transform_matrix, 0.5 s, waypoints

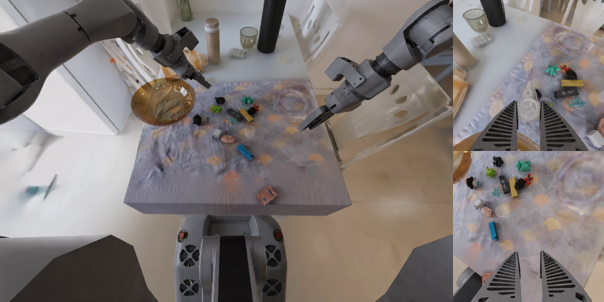R 435 -253 141, 3 35 -94, 40 -86 -31, 43. L 674 112 129, 32 -47 -82, -83 -56 -1, 44. Base. Head 0 60. Camera 50 26 633, 51 -1 -86, 0 -100 0
right matrix: 0.916 0.400 0.029 0.435 0.366 -0.864 0.345 -0.253 0.163 -0.306 -0.938 0.141; gripper: 0.043
left matrix: 0.454 -0.830 0.325 0.674 -0.681 -0.558 -0.475 0.112 0.575 -0.005 -0.818 0.129; gripper: 0.044
base: 0.000 0.000 0.000
head: 0.000 1.043

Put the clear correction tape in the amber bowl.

right matrix: 0.917 0.399 0.030 0.435 0.365 -0.864 0.346 -0.253 0.164 -0.306 -0.938 0.141; gripper: 0.044
left matrix: 0.449 -0.813 0.371 0.657 -0.630 -0.583 -0.513 0.237 0.633 -0.003 -0.774 0.089; gripper: 0.038
